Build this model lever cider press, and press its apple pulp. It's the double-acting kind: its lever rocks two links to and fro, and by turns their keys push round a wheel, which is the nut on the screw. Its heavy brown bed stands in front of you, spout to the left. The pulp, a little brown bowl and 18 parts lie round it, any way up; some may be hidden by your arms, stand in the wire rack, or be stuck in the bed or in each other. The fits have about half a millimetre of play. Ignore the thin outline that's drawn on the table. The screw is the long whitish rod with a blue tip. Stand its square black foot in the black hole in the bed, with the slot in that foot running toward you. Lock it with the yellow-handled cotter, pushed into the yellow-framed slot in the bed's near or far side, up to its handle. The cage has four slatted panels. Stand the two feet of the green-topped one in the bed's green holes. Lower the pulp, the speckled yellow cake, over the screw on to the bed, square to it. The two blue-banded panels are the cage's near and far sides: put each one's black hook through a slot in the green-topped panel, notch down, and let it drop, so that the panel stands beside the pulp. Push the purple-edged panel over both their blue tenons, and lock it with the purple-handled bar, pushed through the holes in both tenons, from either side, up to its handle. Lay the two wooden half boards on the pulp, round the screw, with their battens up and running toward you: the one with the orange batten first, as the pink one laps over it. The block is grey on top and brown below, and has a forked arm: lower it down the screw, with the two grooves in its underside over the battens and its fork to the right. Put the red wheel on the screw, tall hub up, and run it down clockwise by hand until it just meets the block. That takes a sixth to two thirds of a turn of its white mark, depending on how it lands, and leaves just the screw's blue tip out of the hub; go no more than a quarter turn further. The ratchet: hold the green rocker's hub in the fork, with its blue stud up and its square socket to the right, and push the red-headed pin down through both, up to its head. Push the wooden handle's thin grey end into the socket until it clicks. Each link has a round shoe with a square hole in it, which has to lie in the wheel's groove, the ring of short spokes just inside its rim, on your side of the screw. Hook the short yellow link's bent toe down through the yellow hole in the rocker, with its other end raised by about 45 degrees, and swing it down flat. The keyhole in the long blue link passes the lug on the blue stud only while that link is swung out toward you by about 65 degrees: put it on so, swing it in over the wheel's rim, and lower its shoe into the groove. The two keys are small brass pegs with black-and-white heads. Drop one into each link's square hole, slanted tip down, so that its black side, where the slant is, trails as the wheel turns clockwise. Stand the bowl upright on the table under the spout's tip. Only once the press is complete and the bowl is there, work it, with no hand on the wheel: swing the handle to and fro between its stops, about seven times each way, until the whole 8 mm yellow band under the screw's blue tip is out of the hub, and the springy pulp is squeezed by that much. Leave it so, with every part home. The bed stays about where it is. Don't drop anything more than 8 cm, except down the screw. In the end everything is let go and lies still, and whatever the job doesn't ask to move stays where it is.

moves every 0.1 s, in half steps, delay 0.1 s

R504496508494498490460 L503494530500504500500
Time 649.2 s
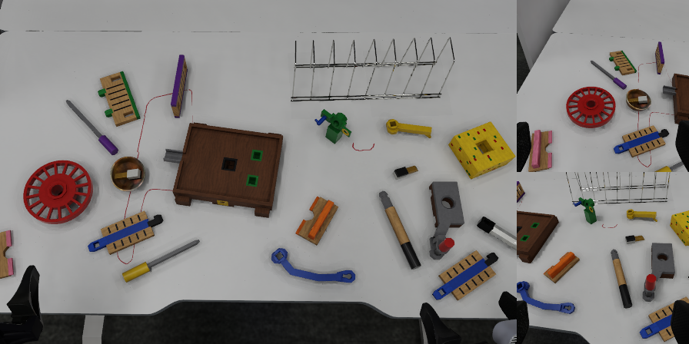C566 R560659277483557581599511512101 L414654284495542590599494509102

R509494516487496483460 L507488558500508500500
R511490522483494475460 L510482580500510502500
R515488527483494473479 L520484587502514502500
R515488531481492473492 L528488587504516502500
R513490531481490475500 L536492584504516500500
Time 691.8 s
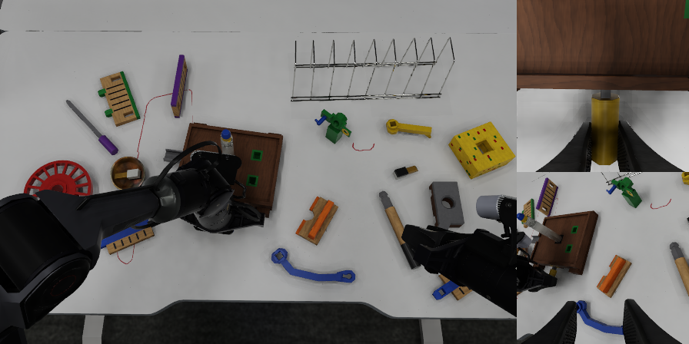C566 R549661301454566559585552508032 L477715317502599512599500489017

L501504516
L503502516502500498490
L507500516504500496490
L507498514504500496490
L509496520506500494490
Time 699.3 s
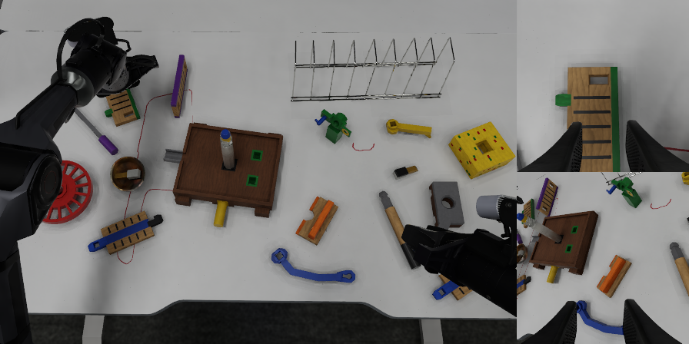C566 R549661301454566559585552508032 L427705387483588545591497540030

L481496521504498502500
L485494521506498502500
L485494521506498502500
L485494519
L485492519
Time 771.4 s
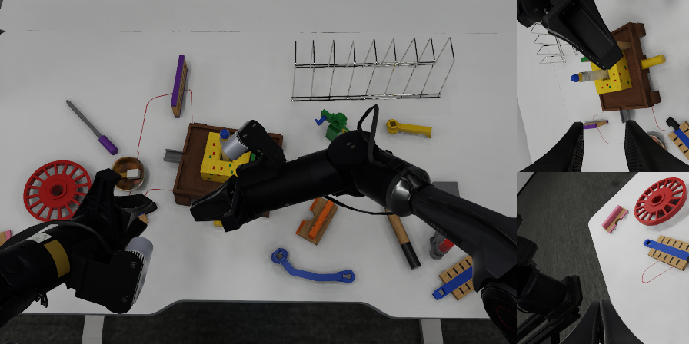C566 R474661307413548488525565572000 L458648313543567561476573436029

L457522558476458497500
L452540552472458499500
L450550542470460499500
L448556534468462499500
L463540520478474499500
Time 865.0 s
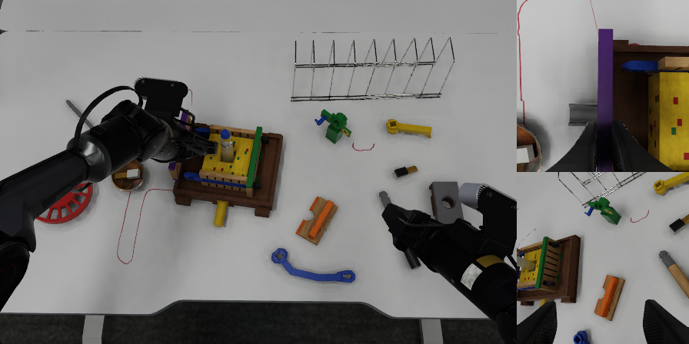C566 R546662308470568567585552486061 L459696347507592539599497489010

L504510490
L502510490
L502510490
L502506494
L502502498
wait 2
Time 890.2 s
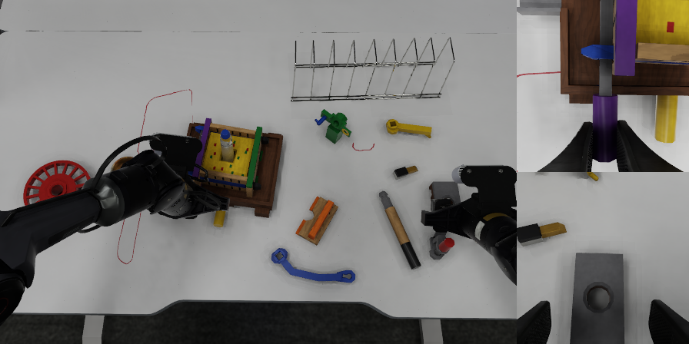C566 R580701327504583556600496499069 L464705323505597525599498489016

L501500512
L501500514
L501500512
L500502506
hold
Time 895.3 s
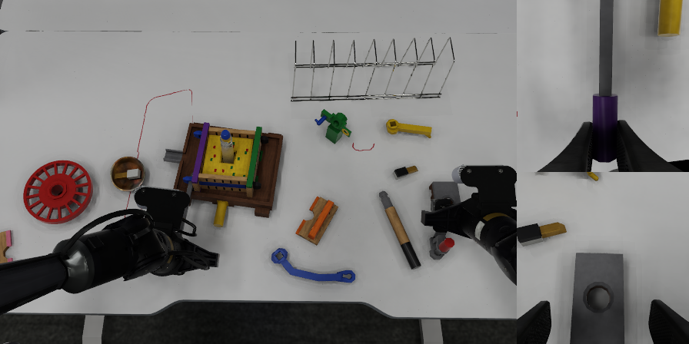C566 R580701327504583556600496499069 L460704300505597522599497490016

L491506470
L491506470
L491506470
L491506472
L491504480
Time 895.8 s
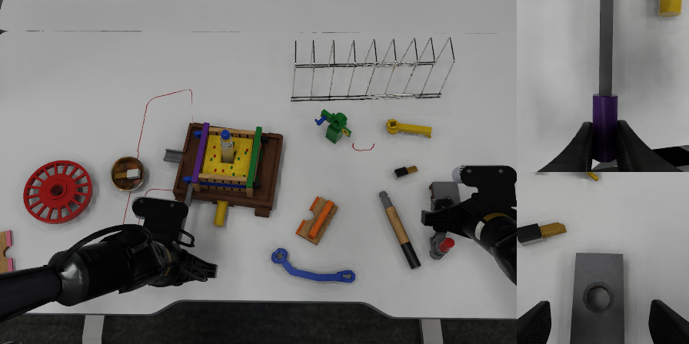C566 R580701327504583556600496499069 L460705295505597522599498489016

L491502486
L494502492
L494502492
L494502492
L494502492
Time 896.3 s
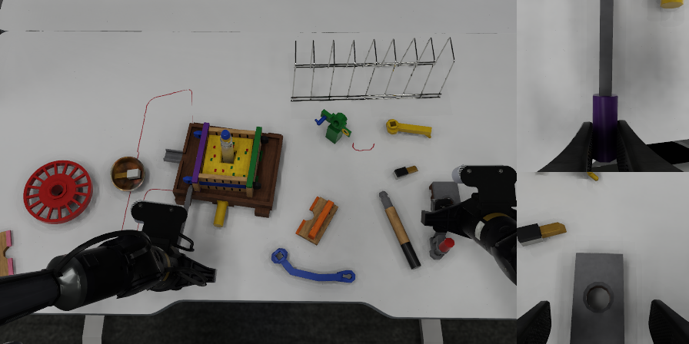C566 R580701327504583556600496499069 L459705294504598522599498489016

L496502494
hold
hold
hold
hold
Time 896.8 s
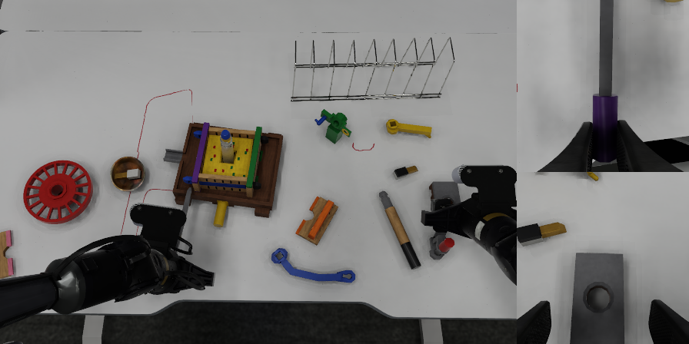C566 R580701327504583556600496499069 L459705293504598522599499489016

R482460503508508504500
R464420506516516507500
R444398497521520515500
R435394487519520523500
R425404473514516533500
R418410462510508540500
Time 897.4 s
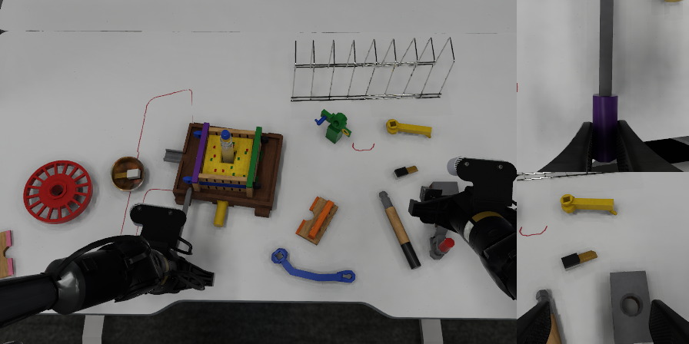C566 R570686326503577564600504491069 L459705293504598522599499489016

R420426458506500538500
R424440455502496536500
R434448459501494532500
R436452457499492530500
R438454455499490530500
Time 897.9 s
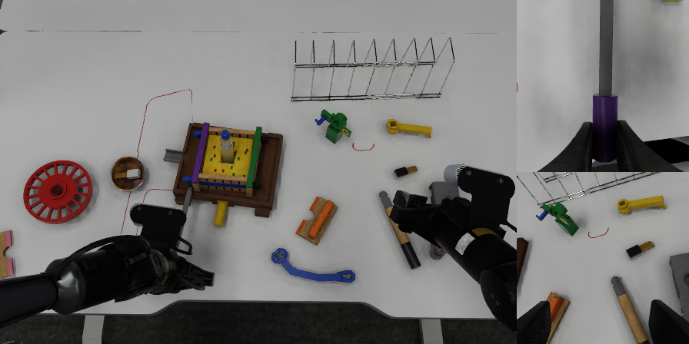C566 R555673317484573566595529491069 L459705293504598522599499489016

R444456459499490526500
R461466472501492520500
R469470475501494516500
R471472475501494516500
R473474475501492514500
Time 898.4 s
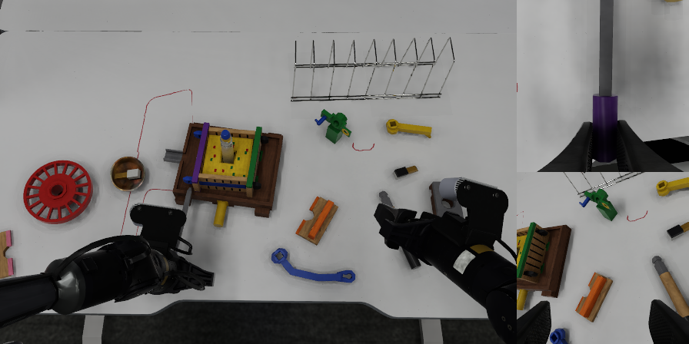C566 R545667309469571564591542496069 L459705293504598522599499489016

R477476479501494514500
R479478483501494512500
R481478487500494510500
R483480487502494508500
R483478487502494508500
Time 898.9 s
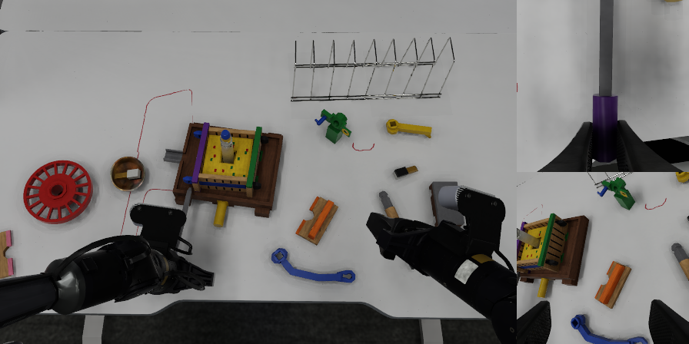C566 R542665306462569561587549498069 L459705293504598522599499489016

R483478487502496508500
R488482491502496506500
R492484494502498506500
R496486498
R498486500
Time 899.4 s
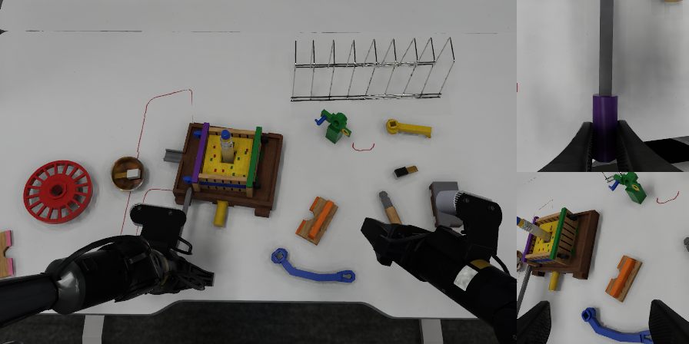C566 R539663304459568561586551500069 L459705293504598522599499489016

R498486500
R498486500
R498490500
R500494500
hold
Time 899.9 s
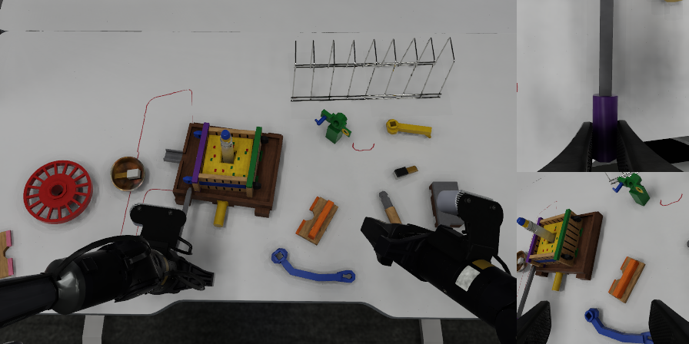C566 R539662304458567561586552502069 L459705293504598522599499489016

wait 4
L500498508502500498490
L503498514504500498490
L503498514506500498490
L505498518506498498490
L505498522
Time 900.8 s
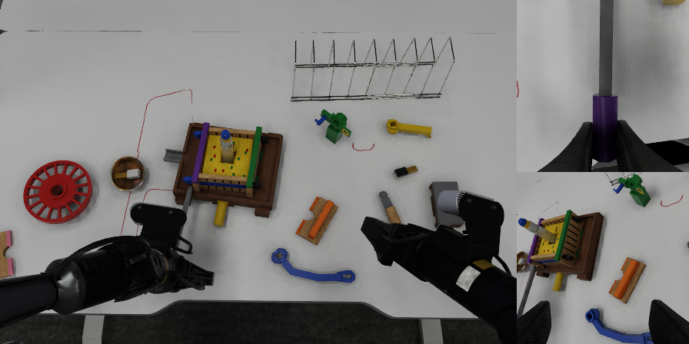C566 R539662304458567561586552502069 L459705294504597523599499488016

L505498522
L507498518
L509498516
L509498512
L507500512
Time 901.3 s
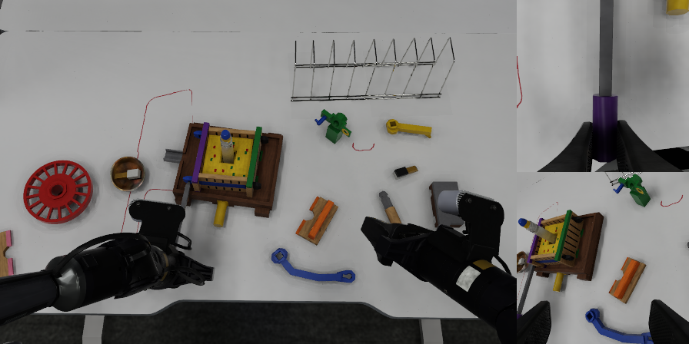C566 R539662304458567561586552502069 L458705296503597524599499489016

L507500512
L509498512
L506498508
L506498506
hold
hold
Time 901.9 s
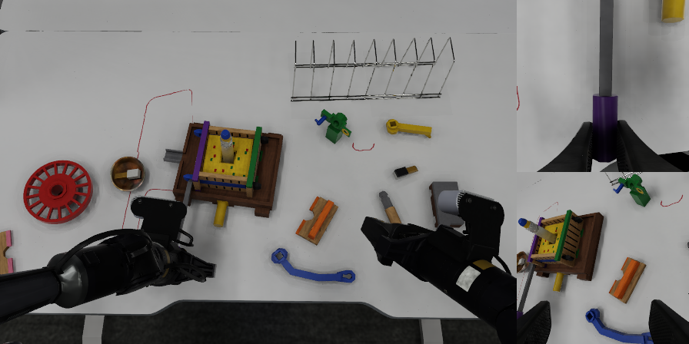C566 R539662304458567561586552502069 L459705297504597525599498489016

hold
hold
L500500502498500498490
L500502504
L502500508
L502500508500500496490
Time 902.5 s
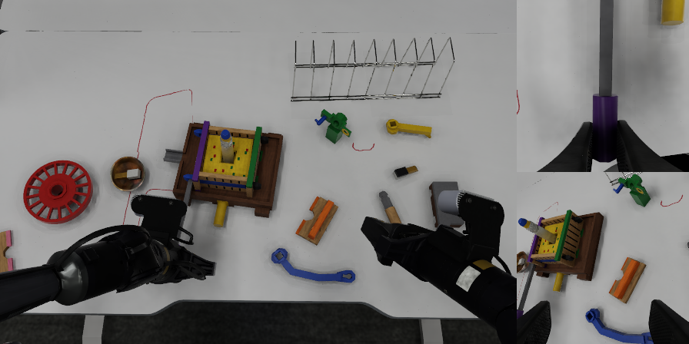C566 R539662304458567561586552502069 L459705298505597524599498489016

L503500512
L501502514
L503502514
L503500514
L503500514
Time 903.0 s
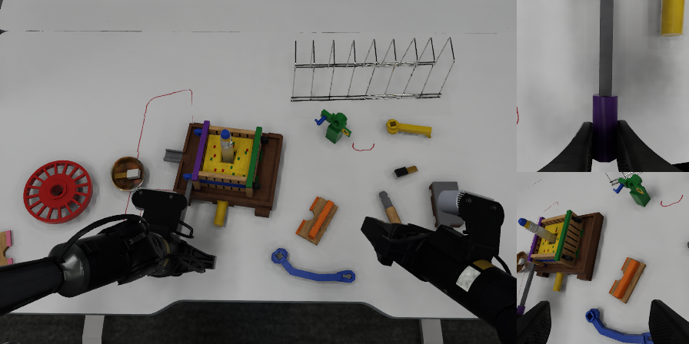C566 R539662304458567561586552502069 L460705300506597524599497488016

L503500514
L503500514
L503500514
L503500512
L503500514
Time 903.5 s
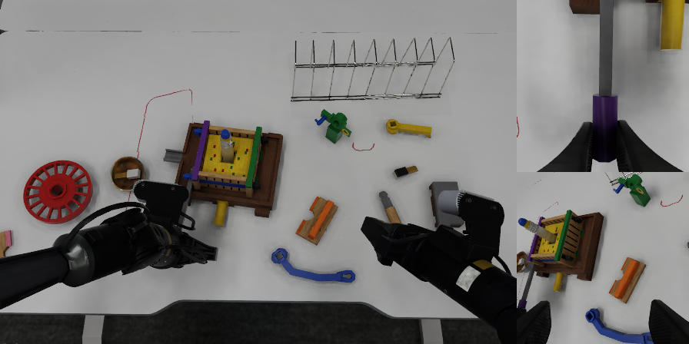C566 R539662304458567561586552502069 L460705304506597524599496488016

L503500516
L503500514
L503500512
L503500514
L503500512
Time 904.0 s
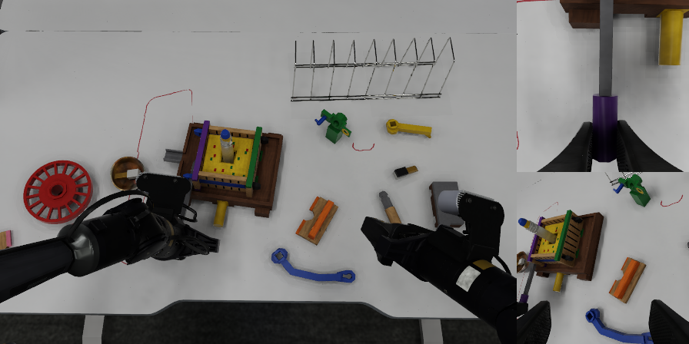C566 R539662304458567561586552502069 L461705307507597524599496488016

L503500512
L501500514
L501500512
L501500512
L501500512
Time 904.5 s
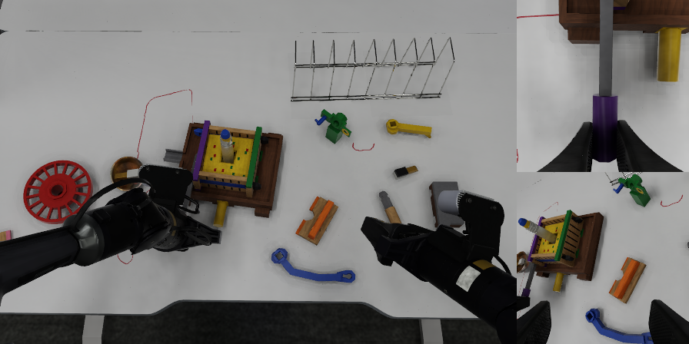C566 R539662304458567561586552502069 L461705310507597525599496488016

L501500512
L501500512
L501500512
L498500510
L498500510
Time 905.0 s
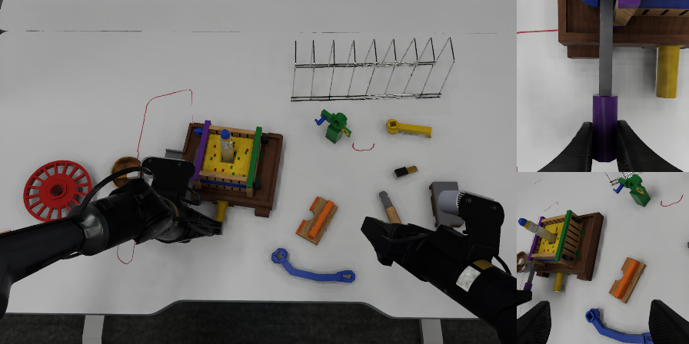C566 R539662304458567561586552502069 L462705314507597525599496488016

L498500510
L498500508
L498500510
L500500510
L500500510
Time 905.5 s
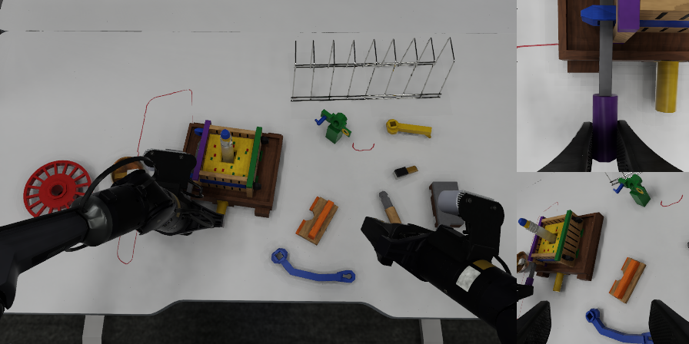C566 R539662304458567561586552502069 L463705317507597525599495488016

L498500510
L498500510
L498500508
L498500510
L500500510
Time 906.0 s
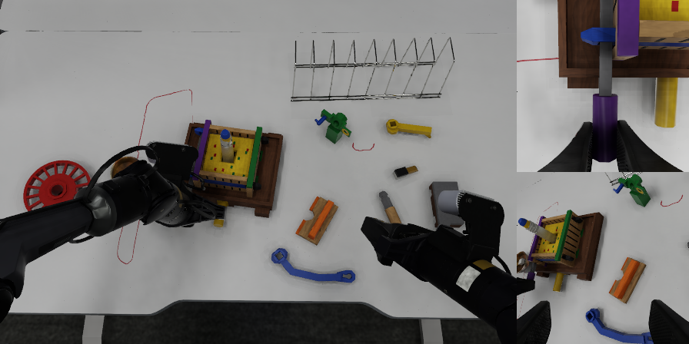C566 R539662304458567561586552502069 L463705320507597525599495488016

L498500508
L498500508500498502490
L500500510
L500498510
L501498514
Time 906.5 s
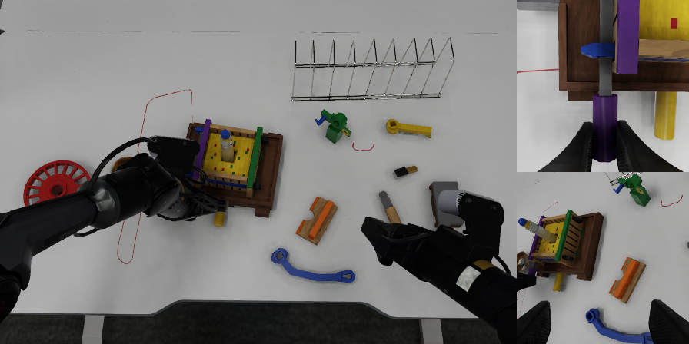C566 R539662304458567561586552502069 L464705323507597525599496489016

L501500514
L499500512
L499498512
L501498514
L499498512
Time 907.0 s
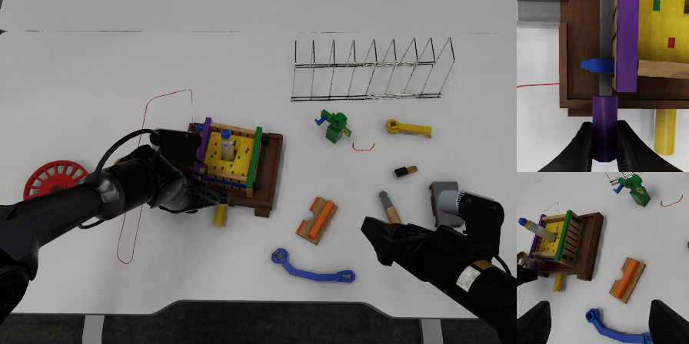C566 R539662304458567561586552502069 L464705326507596525599496489016

L498500506
hold
hold
hold
R519512521502506490500 L498498500498500500515
R540524540503512480500 L498500500498500500515
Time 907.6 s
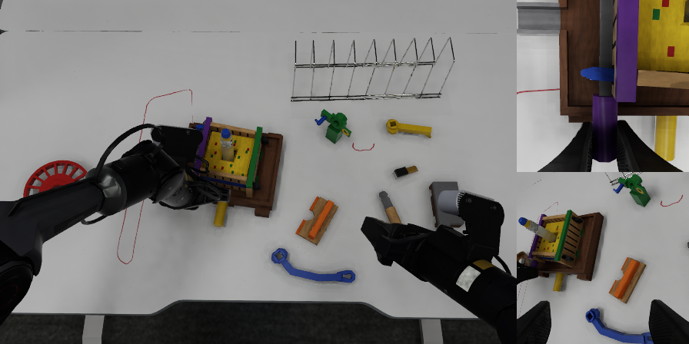C566 R539662304459567561586552501069 L464705327506597525599496488017

R548526550505516478500 L498500500500500500511
R555532556505514474500
R561536555505514470500 L500500496
R558538551503510470500 L500500496
R560542547501508470500 L500484492
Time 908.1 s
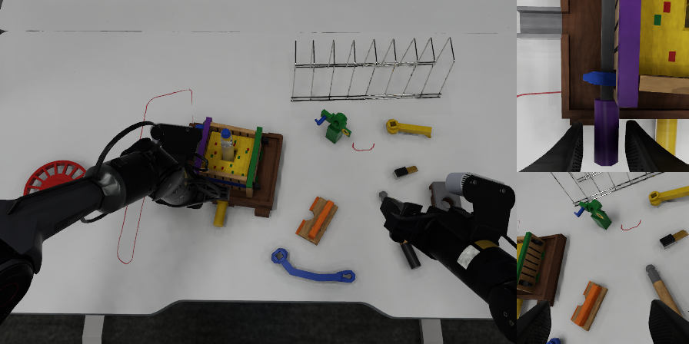C566 R551668315478571567593536492069 L464705328507597525599496489029

R562546547501506470500 L499468486
R562548543501504468500 L499456484
R564552539499500468500 L511452487502502500500
R564556535497498468500 L524452493506506500500
R562560533495496470500 L532452497508506498500
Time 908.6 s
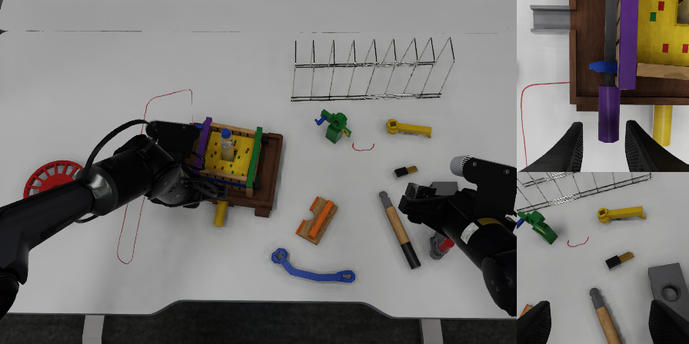C566 R563677323495575566597518487069 L464699326506597525599497488029

R555562526493492472500 L554458502514508497500
R551568520491490476500 L570466507518512497500
R549572514489488478500 L585470510522514495500
R530552509493490484500 L560482509516510497500
R524552501491486488500 L564490505514510495500
